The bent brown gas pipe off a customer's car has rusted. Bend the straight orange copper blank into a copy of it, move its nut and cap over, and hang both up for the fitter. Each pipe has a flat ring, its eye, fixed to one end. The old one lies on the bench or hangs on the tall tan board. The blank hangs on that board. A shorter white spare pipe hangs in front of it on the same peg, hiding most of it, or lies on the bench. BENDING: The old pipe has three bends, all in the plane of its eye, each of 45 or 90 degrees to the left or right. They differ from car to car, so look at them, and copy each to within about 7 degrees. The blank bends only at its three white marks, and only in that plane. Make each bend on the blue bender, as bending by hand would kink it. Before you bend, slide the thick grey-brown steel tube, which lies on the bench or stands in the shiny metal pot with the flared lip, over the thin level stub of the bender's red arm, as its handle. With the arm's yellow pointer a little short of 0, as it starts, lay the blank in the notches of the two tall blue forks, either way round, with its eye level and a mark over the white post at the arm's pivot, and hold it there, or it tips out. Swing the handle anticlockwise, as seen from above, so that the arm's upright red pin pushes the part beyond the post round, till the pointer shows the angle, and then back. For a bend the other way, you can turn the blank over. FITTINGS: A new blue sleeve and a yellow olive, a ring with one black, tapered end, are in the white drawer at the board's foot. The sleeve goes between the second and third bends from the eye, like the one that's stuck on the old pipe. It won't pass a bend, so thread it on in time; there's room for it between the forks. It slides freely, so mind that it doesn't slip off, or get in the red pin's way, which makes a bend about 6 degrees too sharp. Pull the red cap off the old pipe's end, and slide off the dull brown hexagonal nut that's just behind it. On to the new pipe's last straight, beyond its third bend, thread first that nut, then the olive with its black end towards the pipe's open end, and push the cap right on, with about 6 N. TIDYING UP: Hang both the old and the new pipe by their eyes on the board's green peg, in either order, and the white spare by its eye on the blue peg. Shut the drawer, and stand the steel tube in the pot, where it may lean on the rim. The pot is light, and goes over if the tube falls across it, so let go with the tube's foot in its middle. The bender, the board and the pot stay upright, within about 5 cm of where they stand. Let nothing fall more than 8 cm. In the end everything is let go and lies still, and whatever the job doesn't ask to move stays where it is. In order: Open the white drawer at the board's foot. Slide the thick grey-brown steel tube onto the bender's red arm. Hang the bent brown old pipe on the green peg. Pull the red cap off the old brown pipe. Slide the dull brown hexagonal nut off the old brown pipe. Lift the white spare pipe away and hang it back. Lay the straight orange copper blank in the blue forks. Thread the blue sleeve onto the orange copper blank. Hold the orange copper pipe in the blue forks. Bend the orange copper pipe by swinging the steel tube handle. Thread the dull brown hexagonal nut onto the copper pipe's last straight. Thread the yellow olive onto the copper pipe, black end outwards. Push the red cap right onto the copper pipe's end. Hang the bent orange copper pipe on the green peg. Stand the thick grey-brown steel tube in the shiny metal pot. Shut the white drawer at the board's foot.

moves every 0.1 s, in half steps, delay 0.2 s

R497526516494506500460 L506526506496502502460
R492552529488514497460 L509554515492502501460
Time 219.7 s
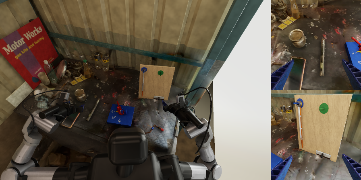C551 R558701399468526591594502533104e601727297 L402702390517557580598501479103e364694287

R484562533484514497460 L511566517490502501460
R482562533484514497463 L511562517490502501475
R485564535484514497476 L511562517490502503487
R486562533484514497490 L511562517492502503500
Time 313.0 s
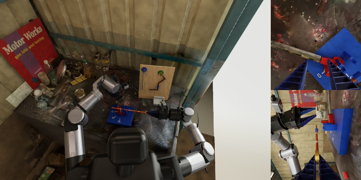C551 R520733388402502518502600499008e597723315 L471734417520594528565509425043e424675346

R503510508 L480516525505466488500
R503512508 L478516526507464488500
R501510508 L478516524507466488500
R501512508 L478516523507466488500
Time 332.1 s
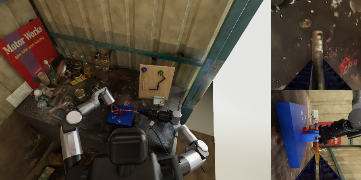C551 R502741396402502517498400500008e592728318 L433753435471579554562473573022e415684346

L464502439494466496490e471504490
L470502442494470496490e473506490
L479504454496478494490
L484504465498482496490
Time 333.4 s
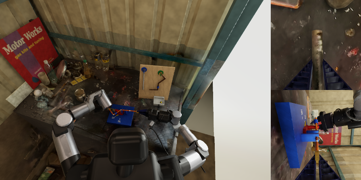C551 R502742396402502517498400500008e592728318 L422753414459584535525474593022e405682342

L526500562504532506490
L530500562505532508490
L534500561506532506490
R500480498502502500494 L538500557506532506490
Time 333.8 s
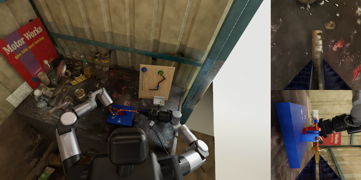C551 R502742396402502517498400500008e592728318 L427753426465582545548474584022e410684344

R500460494500506500494 L540500553506532506490
R494446471 L539502543506530504490e518520507
R486446449 L535502537506524504490e514520505
R482454441 L532502530504522502490
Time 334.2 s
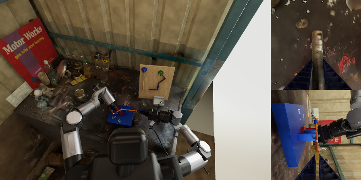C551 R503739395402504520497400501008e594726316 L434753436472579555566474571022e415686346

R484460439 L532500528504520502490
R485464433 L532500524504520500490
R485464429 L534500525502522500490
R487472451 L523500518500514500490
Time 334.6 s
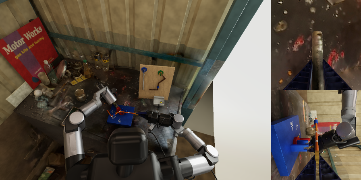C551 R501730383402503520497400501008e602721308 L442753443481576562579474556022e418689347

R491486479518498499494 L533500520502518500490
R496492498534498494494 L550500528502530500490
R498492502563498488494 L533500518500518498490
R500492502585498486494 L506500506
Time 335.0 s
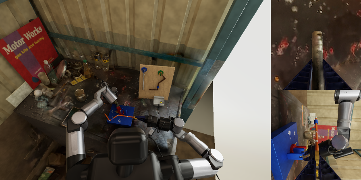C551 R499727375402503520495400492008e604719302 L450753448491576564587475542022e421690348

R500494502591498485494
R502492504593498485494
R500490504593496485494
R500492504593498485494
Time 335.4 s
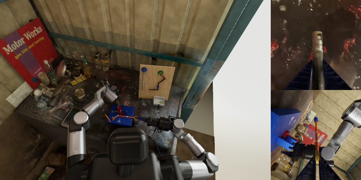C551 R499727375402504519485425436008e599728301 L452753449495576564589474538022e424691348

R500490504593498485494
R500490504591498485494
R500488504593498485494
R500490502593496485494
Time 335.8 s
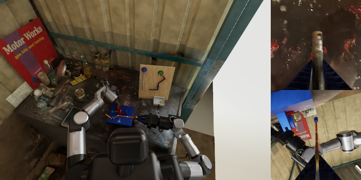C551 R499728375402504519481486403008e593737301 L452753449495576565589474538022e424691348

R500490502593496485494
R500490504593498485494
R500490504593498485494
R500490502591496485494
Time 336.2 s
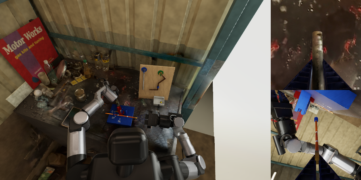C551 R499728375402504519485547413008e587742303 L452753449495576565589474538022e424691348

R500490502593496485494
R498490502593498485494
R498490502569498489494
R498488498547498493494
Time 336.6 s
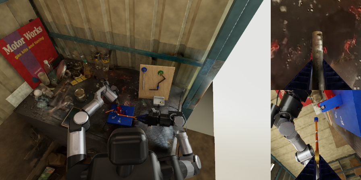C551 R499728376402504519498596472008e582745306 L452753449495576565589474538022e424691348

R482498523522498498494
R466508548506496500494e462502551
R462512555e458500557
R464512554
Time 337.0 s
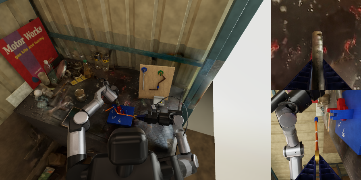C551 R498728377402504519504600499008e580746308 L452753449495576565589474538022e424691348

R466512550502496502494
R469508542
R475504534
R485500519
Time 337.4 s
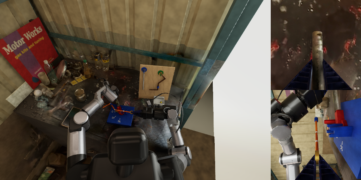C551 R491732389401504517504600500008e572745319 L452753449495576565589474538022e424691348

R489502515
R487506515
R487506513
R489502511
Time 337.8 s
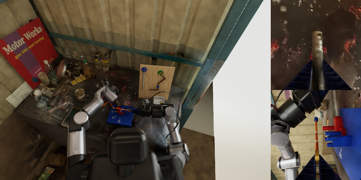C551 R488734394401504517503600500008e569744324 L452753449495576565589474538022e424691348

R489500509
R489500509
R491500509
R491500507502498502494
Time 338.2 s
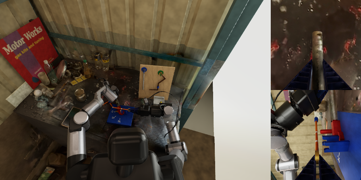C551 R487736396401504517503600499008e567743325 L452753449495576565589474538022e424691348

R492500505
R494496504
R496492502
R496492500
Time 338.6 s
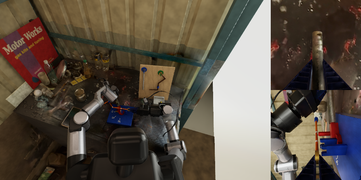C551 R486738398401503516503600500008e566743327 L452753449495576565589474538022e424691348

R496492498
R496492498
R496492498
R496492500
R496492500
R496492500
R496494500
R496494500
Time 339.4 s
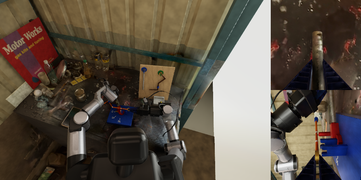C551 R485737398401503516503600500008e565743327 L452753449495576565589474538022e424691348

R496494500
R498494500
R498494500
R498494500
R498494500
R498496500
R498496500
R498496500
R498496500
R498496500
R500496500
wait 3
R502506500498498500494
R502512500496498502494
R502510500
R500510500
R500514500
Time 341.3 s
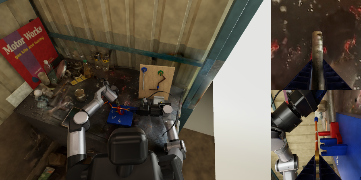C551 R486738398401502515502600499008e565743328 L452753449495576565589474538022e424691348

R500516500
R500514500498496500494
R500514500498494500494
R500510502
